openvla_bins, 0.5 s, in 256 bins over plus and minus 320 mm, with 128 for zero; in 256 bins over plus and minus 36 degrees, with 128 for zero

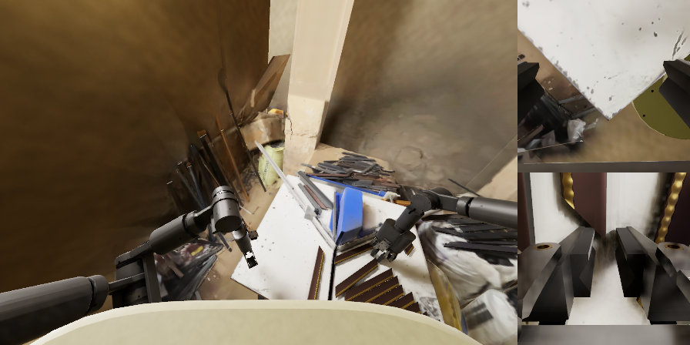R 520 367 738, 0 80 60, -46 -53 71, 16. L -38 317 655, 16 75 64, 40 55 -74, 78. Base. Camera 840, 1 -80 -60

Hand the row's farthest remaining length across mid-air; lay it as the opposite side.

124 132 123 128 126 129 128 128 128 128 128 128 128 255 128 128 128
